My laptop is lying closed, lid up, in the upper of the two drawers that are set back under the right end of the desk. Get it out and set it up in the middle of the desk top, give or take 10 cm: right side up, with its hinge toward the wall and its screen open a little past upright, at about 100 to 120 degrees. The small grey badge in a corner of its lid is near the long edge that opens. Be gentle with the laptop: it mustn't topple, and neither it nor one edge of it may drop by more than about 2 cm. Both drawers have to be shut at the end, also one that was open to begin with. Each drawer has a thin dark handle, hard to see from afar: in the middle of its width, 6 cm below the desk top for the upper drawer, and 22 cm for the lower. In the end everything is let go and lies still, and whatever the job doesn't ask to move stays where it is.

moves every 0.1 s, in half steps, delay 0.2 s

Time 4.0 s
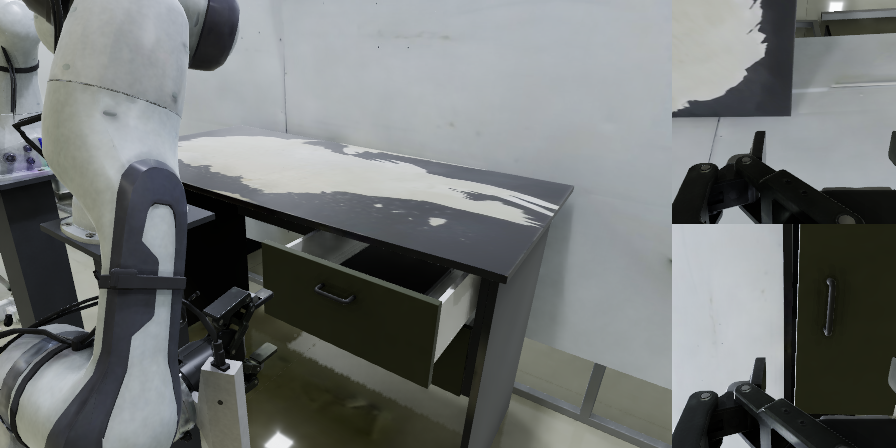C523 R482595385556496583503600503088e447495382 L348492607528587540418499557088e273448476

hold
hold
hold
hold
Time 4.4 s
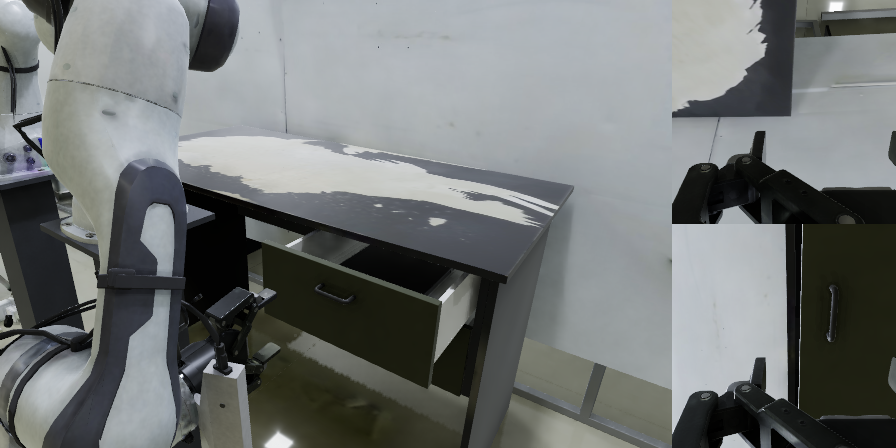C523 R483595384557495582503600504088e447495382 L348492607528587540418499557088e273448476

hold
hold
hold
R507510510507500496488
R516520518511500491488
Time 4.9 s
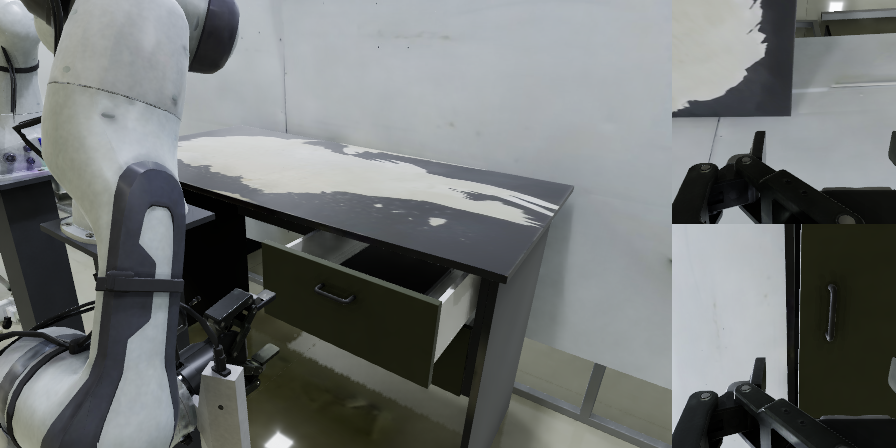C523 R483595384557495582503600504088e447496382 L348492607528587540418499557088e273448476

R529538534521500484468
R539554543528500480479
R547558555532500478462
R550558557532502478477
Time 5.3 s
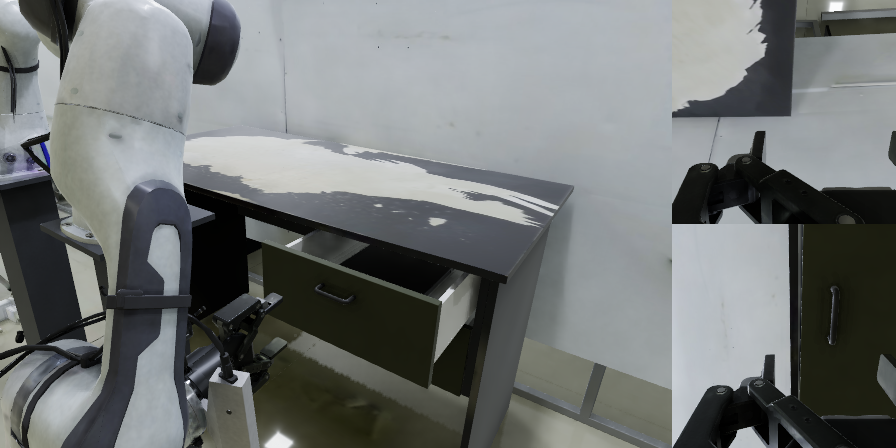C523 R486597387556488582507599510068e447501382 L348492607528587540418499557088e273448476

R536540538522502483482
R539516540514500488493
R543496545508500491500
R543484536504500496500
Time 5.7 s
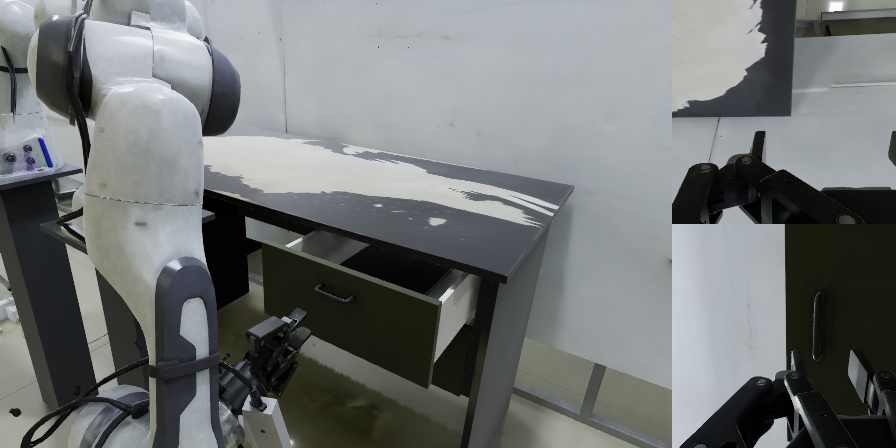C523 R492606397555470578516595525038e447517383 L348492607528587540418499557088e273448476

R547476549
R549474562e528450505
R548472566e530442504
R545468563
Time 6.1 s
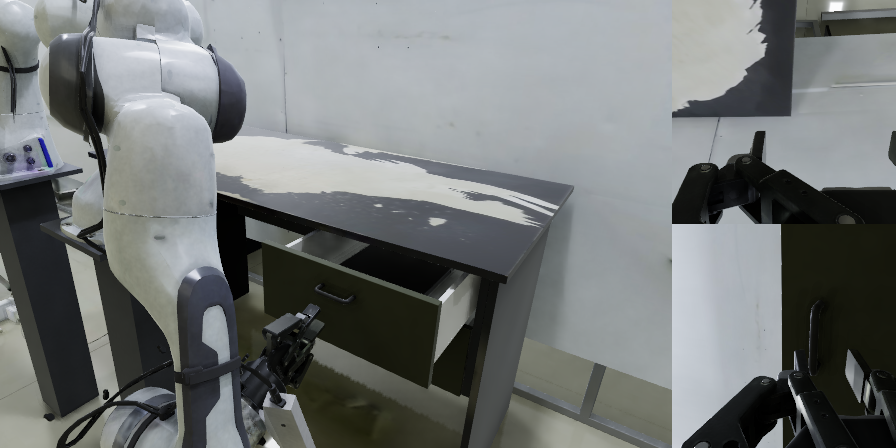C523 R497605402553466578519594528034e448519384 L348492607528587540418499557088e273448476

R529470545494502503500
R516474529493504502500
R509480520493504502466
R507484515493504502466
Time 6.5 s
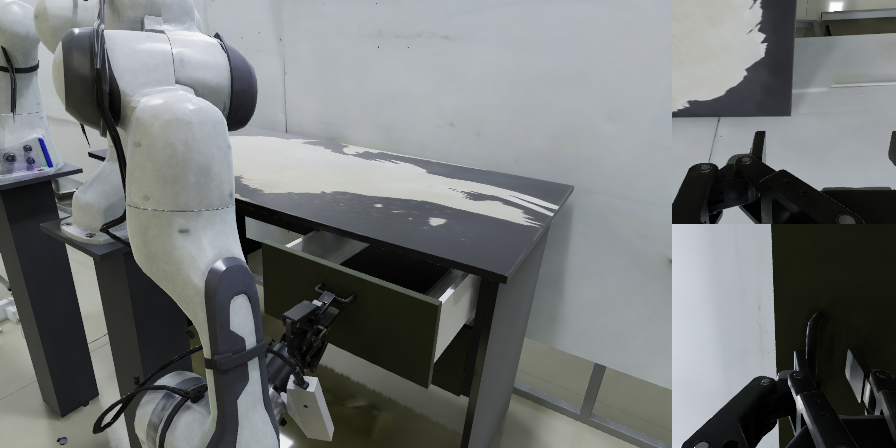C523 R502603408552464577519593530034e451516385 L348492607528587540418499557088e273448476

R506486514493504502467
R507492515492504503482
R507502515492504503492
R507502515494502503491
